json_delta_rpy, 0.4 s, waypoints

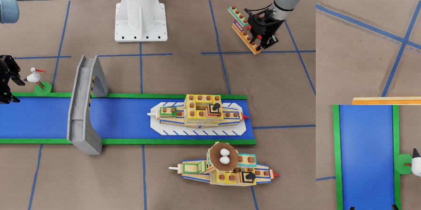R 510 -395 216, -1 1 -100, -100 7 1, 57. L 242 518 88, 0 1 -100, -94 -35 -1, 45. Camera 845 -9 791, -42 7 -91, 8 100 5

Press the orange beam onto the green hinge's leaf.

{"right": {"position": {"x": 0.1, "y": 0.0, "z": 0.0}}, "left": {"position": {"x": 55.5, "y": -80.4, "z": 92.3}, "rotation": {"roll": -0.4, "pitch": 0.1, "yaw": 11.9}, "grip": 0.06}}
